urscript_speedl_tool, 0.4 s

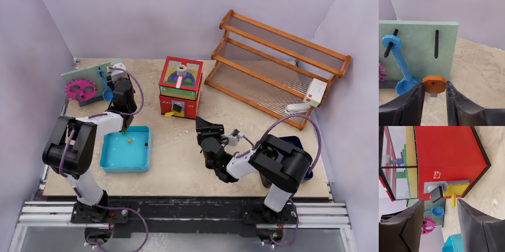R 58 843 479, -2 18 98, 15 97 -18, 44. L -267 790 641, -37 13 92, 93 -1 38, 28. Camera 963, 2 88 48, 100 -2 0

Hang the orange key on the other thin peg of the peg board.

speedl(in_tool([-0.170, 0.080, 0.041, 0.25, 0.24, 0.52]), a=5) # right
rq_move(127) # right
speedl(in_tool([0.005, 0.000, 0.006, 0.01, 0.01, -0.01]), a=5) # left
rq_move(255) # left
